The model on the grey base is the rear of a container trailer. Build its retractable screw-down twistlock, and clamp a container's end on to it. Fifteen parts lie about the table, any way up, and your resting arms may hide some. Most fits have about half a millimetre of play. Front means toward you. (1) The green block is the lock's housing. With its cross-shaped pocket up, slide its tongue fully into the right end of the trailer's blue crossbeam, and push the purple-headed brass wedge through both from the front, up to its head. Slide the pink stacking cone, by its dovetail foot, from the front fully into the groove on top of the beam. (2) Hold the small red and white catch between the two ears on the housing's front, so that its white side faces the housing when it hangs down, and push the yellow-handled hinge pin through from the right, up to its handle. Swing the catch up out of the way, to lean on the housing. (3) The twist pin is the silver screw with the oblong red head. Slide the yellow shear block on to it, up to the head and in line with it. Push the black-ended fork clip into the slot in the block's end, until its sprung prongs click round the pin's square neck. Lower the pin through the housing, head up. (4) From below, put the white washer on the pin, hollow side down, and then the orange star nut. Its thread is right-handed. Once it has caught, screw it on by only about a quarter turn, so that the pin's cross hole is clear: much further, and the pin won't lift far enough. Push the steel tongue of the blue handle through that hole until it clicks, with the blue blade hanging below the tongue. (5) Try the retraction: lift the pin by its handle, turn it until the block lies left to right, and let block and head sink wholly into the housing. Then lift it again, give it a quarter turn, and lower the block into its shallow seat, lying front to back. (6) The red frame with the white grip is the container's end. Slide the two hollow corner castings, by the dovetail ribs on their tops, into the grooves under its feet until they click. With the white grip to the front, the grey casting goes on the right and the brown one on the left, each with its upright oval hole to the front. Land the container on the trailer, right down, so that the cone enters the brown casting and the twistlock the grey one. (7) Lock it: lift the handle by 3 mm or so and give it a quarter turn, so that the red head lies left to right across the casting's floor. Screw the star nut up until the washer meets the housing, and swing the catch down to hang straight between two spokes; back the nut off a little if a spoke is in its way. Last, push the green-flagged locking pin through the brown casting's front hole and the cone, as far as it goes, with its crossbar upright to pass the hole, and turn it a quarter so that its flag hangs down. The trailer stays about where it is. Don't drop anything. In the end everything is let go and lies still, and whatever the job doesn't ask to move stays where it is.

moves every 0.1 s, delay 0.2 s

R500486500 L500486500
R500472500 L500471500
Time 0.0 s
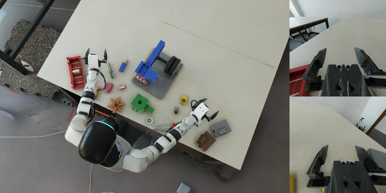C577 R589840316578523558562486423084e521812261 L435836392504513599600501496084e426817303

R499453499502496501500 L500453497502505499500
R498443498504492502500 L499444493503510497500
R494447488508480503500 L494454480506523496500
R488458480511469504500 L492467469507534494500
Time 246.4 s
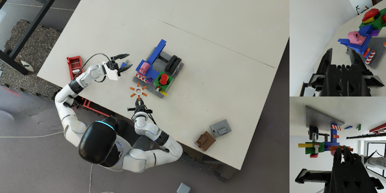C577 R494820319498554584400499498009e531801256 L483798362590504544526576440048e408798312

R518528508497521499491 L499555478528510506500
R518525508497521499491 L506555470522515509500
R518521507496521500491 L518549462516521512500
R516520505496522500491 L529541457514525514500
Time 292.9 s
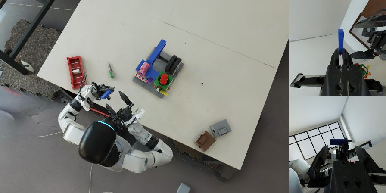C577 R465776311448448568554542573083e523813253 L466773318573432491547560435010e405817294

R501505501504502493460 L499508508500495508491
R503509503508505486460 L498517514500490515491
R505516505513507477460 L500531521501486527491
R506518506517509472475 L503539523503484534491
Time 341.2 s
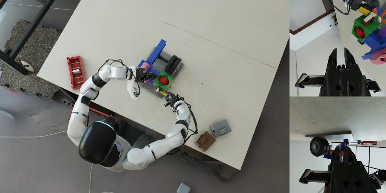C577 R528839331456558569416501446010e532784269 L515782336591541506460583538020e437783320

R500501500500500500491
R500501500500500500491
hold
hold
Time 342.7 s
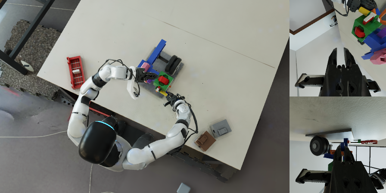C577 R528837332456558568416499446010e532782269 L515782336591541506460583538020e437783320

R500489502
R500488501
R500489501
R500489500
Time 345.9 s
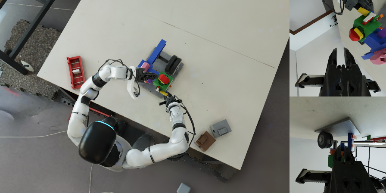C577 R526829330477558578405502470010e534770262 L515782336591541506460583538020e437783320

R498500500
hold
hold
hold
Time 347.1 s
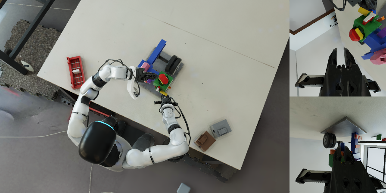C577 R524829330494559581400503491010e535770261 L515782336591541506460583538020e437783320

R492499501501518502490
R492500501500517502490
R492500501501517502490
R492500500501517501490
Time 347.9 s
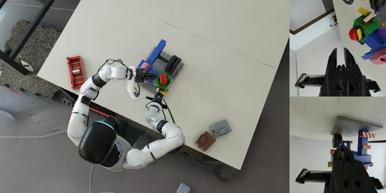C577 R520829330528557577406502533010e531774271 L515782336591541506460583538020e437783320

R494500503501517501490
R494499503501517501490
R495499503501517501490
R495499504500517501490
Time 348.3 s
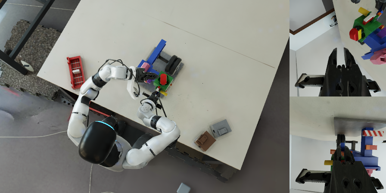C577 R518829331544558569415501553010e526778277 L515782336591541506460583538020e437783320

R496499504500516500490
R496499504500516500490
R497499505501517500490
R497500505501517500490
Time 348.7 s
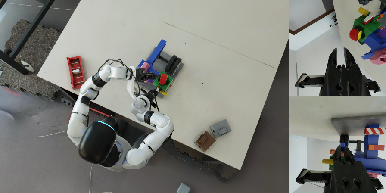C577 R516829333558558557430501571010e519781283 L515782336591541506460583538020e437783320

R498500505500517500490
R498499505500516500490e474498513
R499499504500511499490e481496509
R502499501500504498490
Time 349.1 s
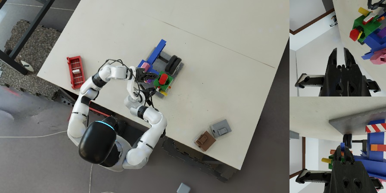C577 R514829334567558546444499583010e513783287 L515782336591541506460583538020e437783320

R502499501
hold
hold
hold
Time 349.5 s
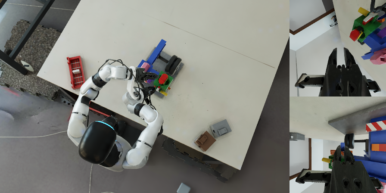C577 R514829335570558541451498587010e509782289 L515782336591541506460583538020e437783320

hold
hold
hold
hold
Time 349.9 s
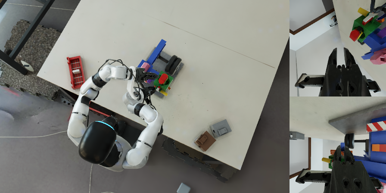C577 R515829335571557541450500587010e509782289 L515782336591541506460583538020e437783320

hold
R499500500
R499501499
R499503499
R499505499e493496503
R500506499e492496504
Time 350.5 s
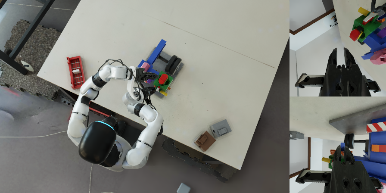C577 R514829334571557541450500586010e509782289 L515782336591541506460583538020e437783320

R501508498
R501507498
R501505498
R501505498
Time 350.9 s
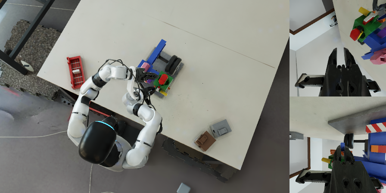C577 R514830335571556543449499586010e507781290 L515782336591541506460583538020e437783320

R500505497
R501505497
R500504497
R500504498
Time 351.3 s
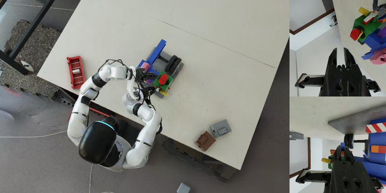C577 R514830335571556542449499586010e507781290 L515782336591541506460583538020e437783320

R500503498
R500502499
hold
hold
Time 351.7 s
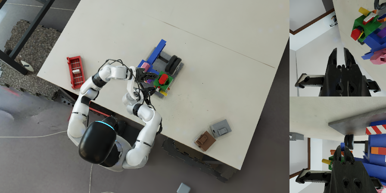C577 R514831334571557542449499586010e507781290 L515782336591541506460583538020e437783320

R500499500500500500514
R500498500501500501511
R500498500501500501508
R499498501
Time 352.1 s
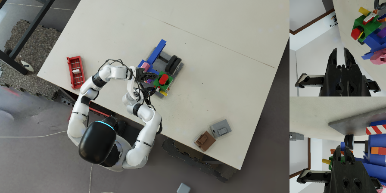C577 R514831334571557542450499586016e507781290 L515782336591541506460583538020e437783320

R491493498
R485488493
R480485490e484479505
R479485490e481477505
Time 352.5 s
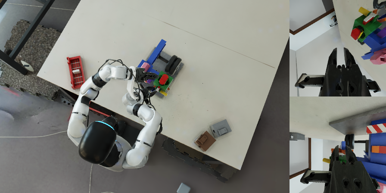C577 R513829333571557541451499587020e506779291 L515782336591541506460583538020e437783320

R490493489
R498501493
R500502497
hold
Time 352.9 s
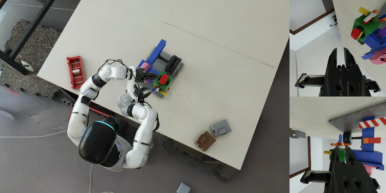C577 R507825331570556543449498586020e502774292 L515782336591541506460583538020e437783320

hold
hold
R500511495496499506540
R499522491492499513540
R497535482486502525540
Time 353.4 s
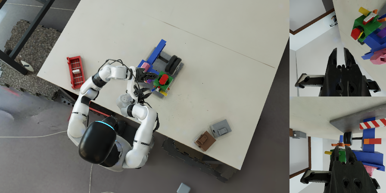C577 R508825330570557542450498586027e503774291 L515782336591541506460583538020e437783320

R494541476483505532530
R493536473483509537518e536509482
R489528474484510539506e534507478
R489519474486513540500
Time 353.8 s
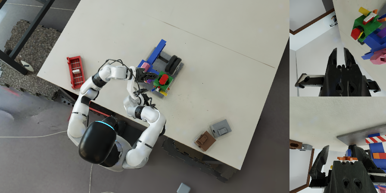C577 R509839322549584524458499591082e515779286 L515782336591541506460583538020e437783320

R489514475488514541500
R491505481493516540500
R493501484496518540500
R496498487500520540500
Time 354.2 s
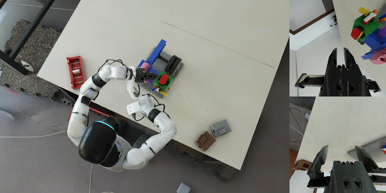C577 R510846311508600502479499598083e527782276 L515782336591541506460583538020e437783320

R498495490503521539500
R502493493507522538500
R505491495510524537500
R510489496515526534500
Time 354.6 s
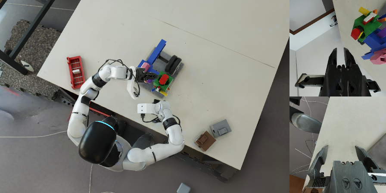C577 R511848305470595503505498600083e534785263 L515782336591541506460583538020e437783320

R514487498518528532500
R518485497522529528500
R522484497524531525500
R528482494526533520500
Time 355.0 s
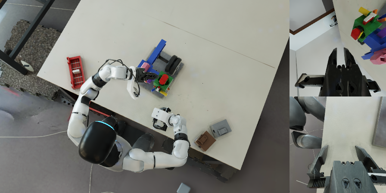C577 R516848300441575530540495592083e537789249 L515782336591541506460583538020e437783320

R531481492527534517500
R536479486527536512500
R539477483527537508500
R541476477526538504500
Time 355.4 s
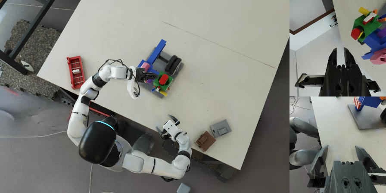C577 R526845294450545574578487561083e534793234 L515782336591541506460583538020e437783320

R543476472525539502500
R544477465523540500500
R545477461521541498500
R547480456518541498500
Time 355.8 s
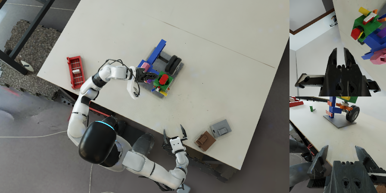C577 R537840286484522596596481520083e530796225 L515782336591541506460583538020e437783320

R547484453516541499500e477512476
R550492454513542503500e477514480
R552498456512542506500
R547507467509536510500
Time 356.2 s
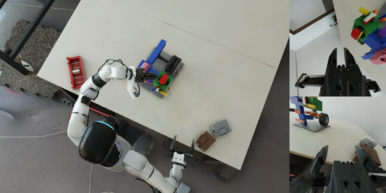C577 R554835270539500592591484462083e523802218 L515782336591541506460583538020e437783320

R539516472507530514500
R524513481503518510500
R511507488500509505500
R503502492498503501500
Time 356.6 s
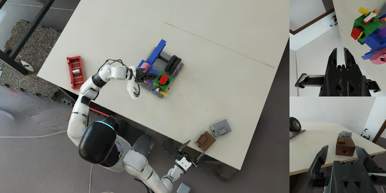C577 R567837263568497574574499432083e519806216 L515782336591541506460583538020e437783320

R500502493
R499502494
R499502494
R499501496
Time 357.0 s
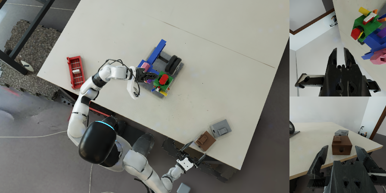C577 R569838262571498570570501429083e519806216 L515782336591541506460583538020e437783320

R499501497
hold
hold
hold
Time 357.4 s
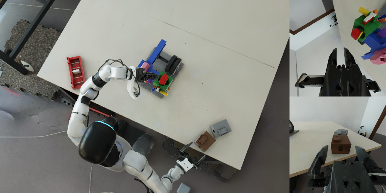C577 R569839261572499570570500428083e519806216 L515782336591541506460583538020e437783320

hold
R505500506
R510500511
R514500516
R516500515
R517500515
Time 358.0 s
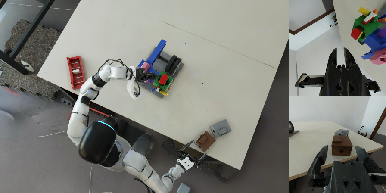C577 R571839263571499570570501429083e520806218 L515782336591541506460583538020e437783320

R518500514
R518500513
R518500513
R514500510
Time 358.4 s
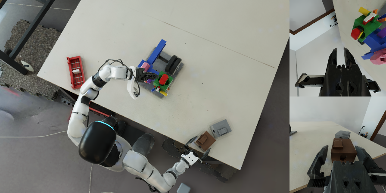C577 R577839270571499571571500429083e522808222 L515782336591541506460583538020e437783320

R511500507
R506500503
R504499502
R502498501
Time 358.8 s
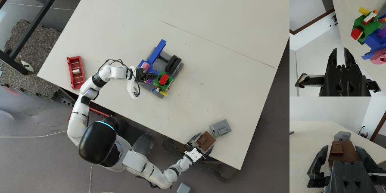C577 R580839272571500571571500429083e523809225 L515782336591541506460583538020e437783320

R502498501
R502498502
R503498501
R502498501
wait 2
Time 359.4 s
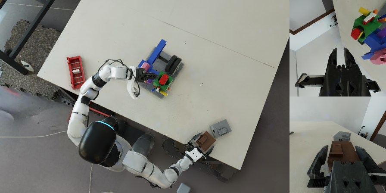C577 R580839272571500570570500429083e523809226 L515782336591541506460583538020e437783320

hold
R500500500500500500460
R500500500500500500460
R500500500500500500460
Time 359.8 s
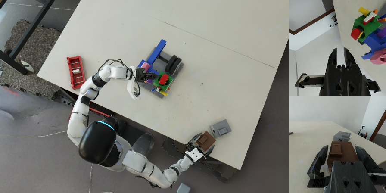C577 R581839272571500570570500429076e523809226 L515782336591541506460583538020e437783320

R500499501500500500460
R500500501500500500460
R500500501500500500460
hold
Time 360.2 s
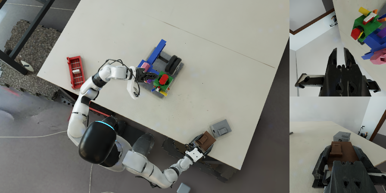C577 R581839272571500570570500429068e523809226 L515782336591541506460583538020e437783320

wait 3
R500490500
R500481500
R488481512495489502490
R476487525490477503490
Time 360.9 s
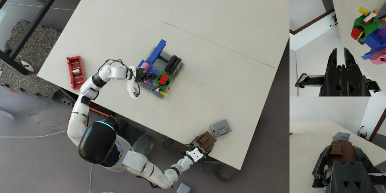C577 R581837272572500569569500428068e524807225 L515782336591541506460583538020e437783320

R472496535483469502490
R474502538480466501490
R479504536477466500490
R482505533475467501490
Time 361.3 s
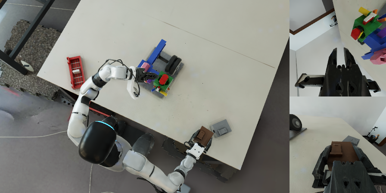C577 R575832280551511585586492450068e529796223 L515782336591541506460583538020e437783320

R485506527472470503490
R485506523469473505490
R485508515465479509490
R484509510462484511490
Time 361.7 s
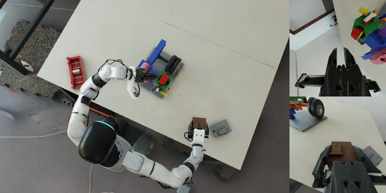C577 R568832294512538592599485493068e534788229 L515782336591541506460583538020e437783320

R483512501459492512490
R483512496458497511490
R481514489456503507490
R482513487456506502490
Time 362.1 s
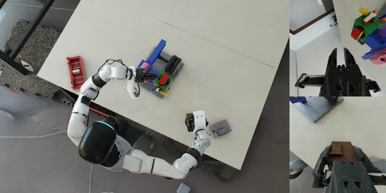C577 R560833300487576563598502518068e537781241 L515782336591541506460583538020e437783320

R484510484456507494490
R485509483457506489490
R492515484468504488490
R499521488479503490490
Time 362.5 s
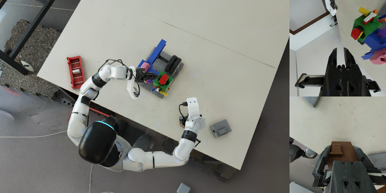C577 R553837299489596524599509513068e537780253 L515782336591541506460583538020e437783320

R504514493491502493490
R504504499497501496490
R504497501
R502496503
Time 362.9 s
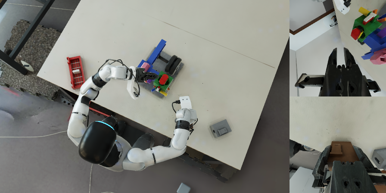C577 R550843294497600500599503510068e535782262 L515782336591541506460583538020e437783320

R501496504
R501496504
R501496504
R500497504
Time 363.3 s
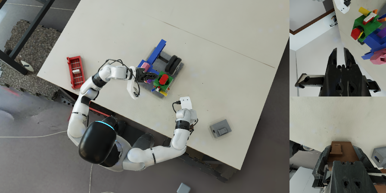C577 R551843294499600499600501509068e535782262 L515782336591541506460583538020e437783320

R500498503
hold
hold
hold
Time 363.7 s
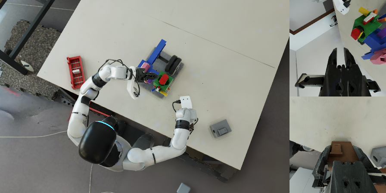C577 R551842295499600500600501510068e535782262 L515782336591541506460583538020e437783320

hold
R500502500
R500504500500501500490
R500506500
R500509498
R500507498
R499504499
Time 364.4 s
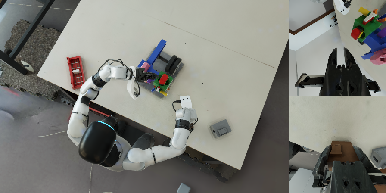C577 R551843295500600500600500509068e535782262 L515782336591541506460583538020e437783320

R499502499
R499502499
R499502499
R499502499
